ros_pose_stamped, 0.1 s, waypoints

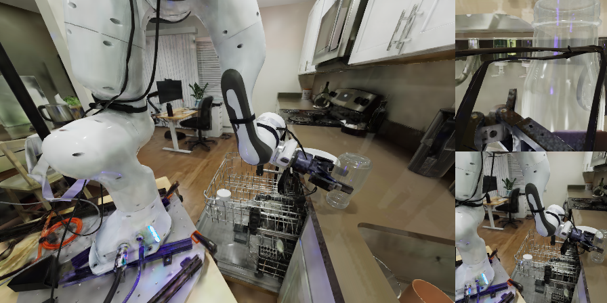R 513 -353 88, 38 -91 -18, 92 38 0, 83. Camera 28 -415 357, 52 72 -45, 81 -59 0
pose: {position: {x: 0.5132, y: -0.3532, z: 0.0879}, orientation: {x: 0.426, y: 0.639, z: -0.357, w: 0.532}}
gripper: {position: 0.0832}

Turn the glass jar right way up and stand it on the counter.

pose: {position: {x: 0.5166, y: -0.3541, z: 0.0894}, orientation: {x: 0.422, y: 0.633, z: -0.363, w: 0.538}}
gripper: {position: 0.0838}
